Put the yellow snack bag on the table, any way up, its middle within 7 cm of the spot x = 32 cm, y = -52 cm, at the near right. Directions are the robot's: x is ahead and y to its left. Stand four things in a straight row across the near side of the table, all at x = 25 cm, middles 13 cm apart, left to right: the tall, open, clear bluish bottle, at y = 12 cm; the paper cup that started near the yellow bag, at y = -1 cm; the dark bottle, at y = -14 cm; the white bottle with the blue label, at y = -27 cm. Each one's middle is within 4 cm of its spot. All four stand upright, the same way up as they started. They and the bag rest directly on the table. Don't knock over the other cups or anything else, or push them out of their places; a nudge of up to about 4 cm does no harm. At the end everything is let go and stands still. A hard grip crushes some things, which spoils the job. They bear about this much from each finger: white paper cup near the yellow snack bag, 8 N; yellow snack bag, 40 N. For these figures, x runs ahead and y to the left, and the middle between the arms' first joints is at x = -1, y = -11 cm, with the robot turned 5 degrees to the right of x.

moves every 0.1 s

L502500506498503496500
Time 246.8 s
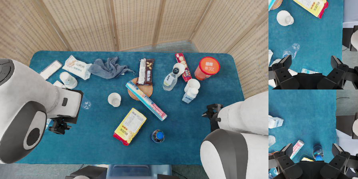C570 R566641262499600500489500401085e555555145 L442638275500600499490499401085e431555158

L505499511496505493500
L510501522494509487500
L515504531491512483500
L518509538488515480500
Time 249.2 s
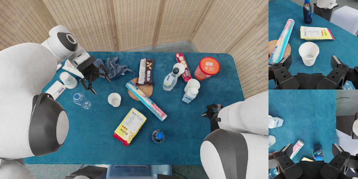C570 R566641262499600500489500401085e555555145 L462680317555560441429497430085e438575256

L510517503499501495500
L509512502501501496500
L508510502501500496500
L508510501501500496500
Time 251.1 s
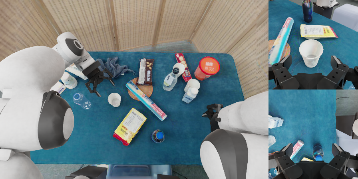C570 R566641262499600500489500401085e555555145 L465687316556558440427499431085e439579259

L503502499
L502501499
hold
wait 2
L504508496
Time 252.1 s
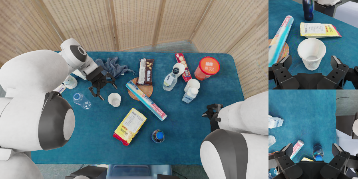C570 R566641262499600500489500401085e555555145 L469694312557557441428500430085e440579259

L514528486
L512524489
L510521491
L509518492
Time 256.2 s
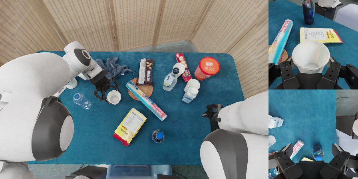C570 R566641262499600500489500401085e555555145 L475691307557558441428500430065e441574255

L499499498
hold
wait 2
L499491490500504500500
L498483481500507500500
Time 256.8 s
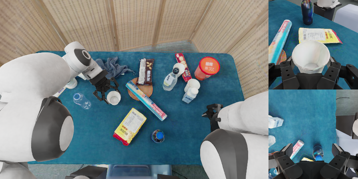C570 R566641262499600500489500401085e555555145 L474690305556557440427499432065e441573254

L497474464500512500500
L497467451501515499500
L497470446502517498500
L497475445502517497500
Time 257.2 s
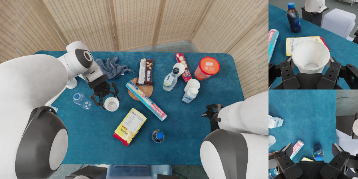C570 R566641262499600500489500401085e555555145 L473682293546557432418496443065e442567248

L497483449502515497500
L497491450502517497500
L496497450502520497500
L497501460502518497500
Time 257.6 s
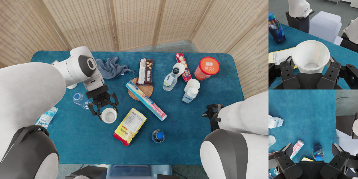C570 R566641262499600500489500401085e555555145 L471678278533556425410496457065e443561240

L499505461502517497500
L498509460503517497500
L497511459503518497500
L497513456503519497500
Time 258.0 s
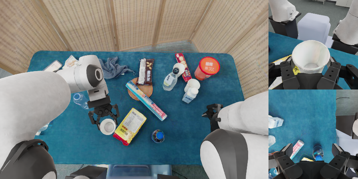C570 R566641262499600500489500401085e555555145 L470680267522556420404496471065e444559236

L497513454503519497500
L498512458503517496500
L498512467503517496500
L498511475503516496500
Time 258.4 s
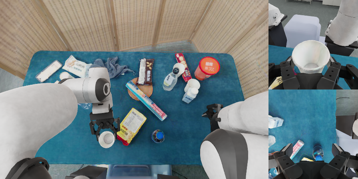C570 R566641262499600500489500401085e555555145 L469683252507555417401496490065e445556231

L498515482504512496500
L500518486503508497500
L500516492503504497500
L500517495502503497500
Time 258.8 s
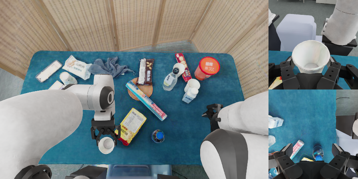C570 R566641262499600500489500401085e555555145 L468687247501556417400496497065e447556230

L500517499502502496500
L501518501502502496500
L502518502502502497500
L503518503501502497500
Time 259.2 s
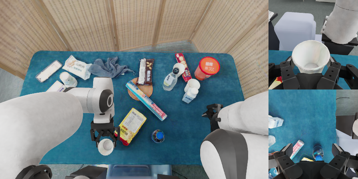C570 R566641262499600500489500401085e555555145 L467690245501557418400497497065e447556230

L504518504501502497500
L504520505500502497500
L504521505500502497500
L504520505500502497500
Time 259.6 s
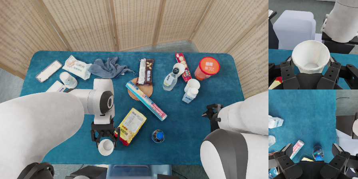C570 R566641262499600500489500401085e555555145 L467691245501557418400497497065e447556231

L504518505500502497500
L505514505500501497500
L505512506500501497500
L505511506500501496500
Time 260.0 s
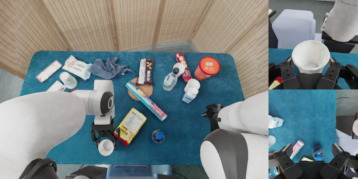C570 R566641262499600500489500401085e555555145 L467693245500557418400497497065e447557232

L505511506500501496500
L505511506500501496500
L505511506500501497500
L505511506500501497500
L505509506
L505508506
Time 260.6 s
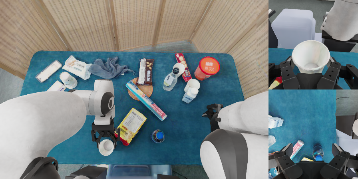C570 R566641262499600500489500401085e555555145 L467694245500557418400497498065e448558233

L505507506
L505506507
L505506506
L505506506
L505506506
L505506506
L505506506
L505506506
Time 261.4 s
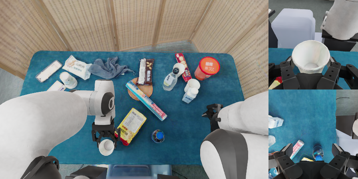C570 R566641262499600500489500401085e555555145 L468695245500558418400498499065e448558233

L504505506
L503503505
L502501503
L502500502
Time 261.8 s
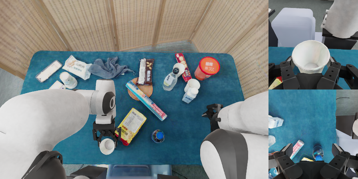C570 R566641262499600500489500401085e555555145 L468696246500557418400499499065e449559235

L502499502
L502499502
L502499502
L502499502
L502499502
L502499501
L502499501
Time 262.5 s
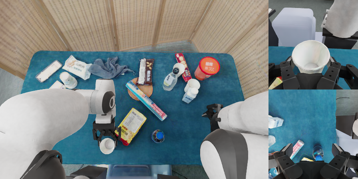C570 R566641262499600500489500401085e555555145 L468696246500558418400499499065e448559235

hold
hold
hold
hold
hold
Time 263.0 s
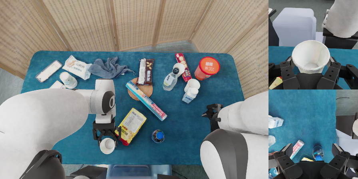C570 R566641262499600500489500401085e555555145 L468696247501558418400499498065e448559235

hold
L500504499
L500508500
L500508500
L500510501
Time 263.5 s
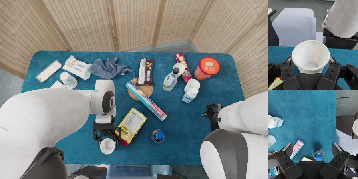C570 R566641262499600500489500401085e555555145 L468697246501557418400499498065e449560236

L500511502
L500511502
L500511502
L500512502
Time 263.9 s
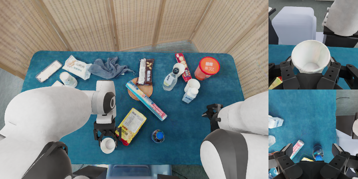C570 R566641262499600500489500401085e555555145 L468700246501557418400499498065e449561238

L500511502
L500508502
L500505502
L500503502501500500520
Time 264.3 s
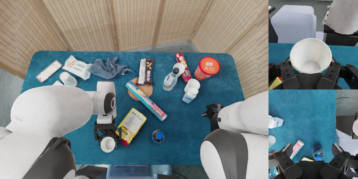C570 R566641262499600500489500401085e555555145 L468702246501556417400499498065e450562240

L500502502501500500520
L500501502501500500520
L500501501501500500507
hold
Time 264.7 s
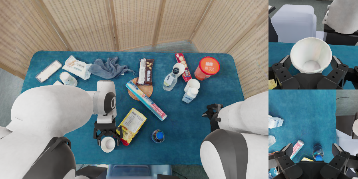C570 R566641262499600500489500401085e555555145 L468702247501557418400499498085e450562240

hold
hold
hold
hold
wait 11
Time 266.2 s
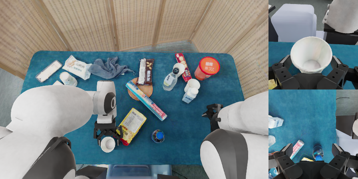C570 R566641262499600500489500401085e555555145 L469702247501557418400499498085e450562240

R496502500500495500483 L499495503
R493504500500490500483 L499489507
R487507499500482500485 L499481513
R483510499500477500500 L499473518
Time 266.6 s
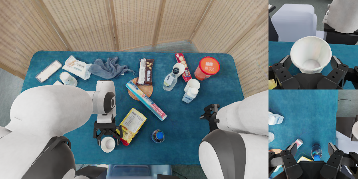C570 R564641262499600499498499400068e556555144 L468702248502557418400500498085e449562240

R480513499500474500500 L499464523
R480515499501473500500 L499459526
R481516500501472500500 L498457528
R482516500501472500500 L498458529
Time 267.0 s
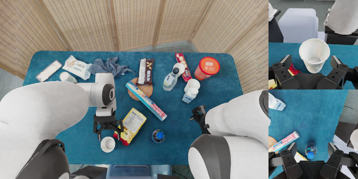C570 R558643262499600499524500403068e559555144 L470694254504557418400502497085e448561238

R483516500501471500500 L498465527502500503500
R484515500501471499500 L498471524503498505500
R484516501501471499500 L497477519504494506500
R483516501501472499500 L497481514505491507500
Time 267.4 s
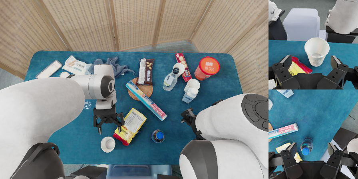C570 R553646261499600500549500413068e563555145 L471688261506559420400502494085e447560237

R483516501501472500500 L497482511505489507500
R484517501501471500500 L499483510506487507500
R484517502500471500500 L502485510507486506483
R484517502500471499500 L503486508508486506483
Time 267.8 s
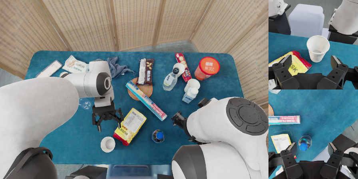C570 R548649261498600500569501427068e566555146 L471686265510563423401498485084e445558235

R484517502500472499500 L503487506508486506484
R484517502501472499500 L503487505508486506500
R484517502501471499500 L504487505508486505500
R484517501501471499500 L504487505508486505500
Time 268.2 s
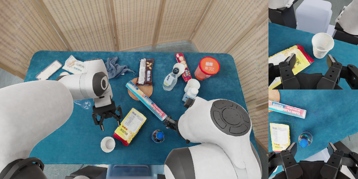C570 R542652261499600500587501452068e569554149 L473686268517569430404495472068e444556231

R484517501500471499500 L504488505508485505500
R484517501500471500500 L504488505508485505500
R484518502500471500500 L504489505508485505500
R483519502500472500500 L504489505508486505500
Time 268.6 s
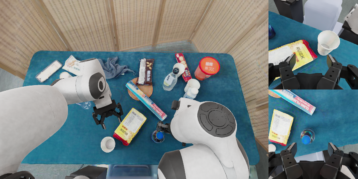C570 R537655260499600500597502477068e571553152 L474685271523575438409494460068e443554227

R481520502500472499500 L504489504508486505500
R479521501501472499500 L504489504508486505500
R478522501501471499500 L504489503508485505500
R477523501501471499500 L505489503508485504500
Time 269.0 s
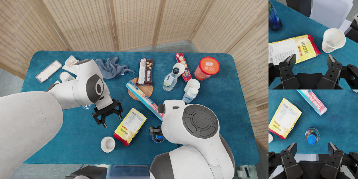C570 R531660260499600501600501504068e572551157 L475685274527580447415494448068e441552222

R478523501500471499500 L505489502507486504500
R479523501500471499500 L505489501507486504500
R479523502500471499500 L506490501507486504500
R480524502500472499500 L507490501508486504500
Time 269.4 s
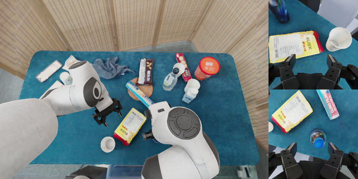C570 R524665260499600501595501532068e572550163 L475685277530584456422495437068e440550218

R480524502500472499500 L508490500508486504500
R480523502500472499500 L508490499508486504500
R481523502501471499500 L508490499508486504500
R483522502501471499500 L508490498507487504500
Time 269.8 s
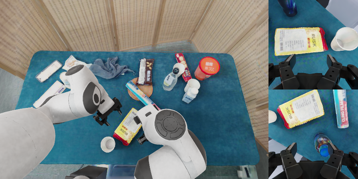C570 R519670260498600501583501556068e571548170 L476686279532589466431497428068e439549214

R486521503501471499500 L508491500507488504500
R488520503500471499500 L510492502506489503500
R490527503500478499500 L511495504504492502500
R491531503500485499500 L511497504503494501500
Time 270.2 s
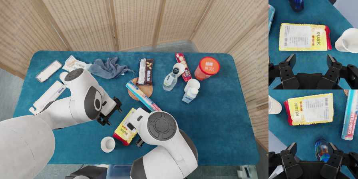C570 R515675260498600501567501575068e568547175 L477686280532591474437499422068e439548211

R491533503500491499500 L511499504501496500500
R493532502500493499500 L510501504
R495524501500495499500 L509501502
R497520501500496500500 L508503502
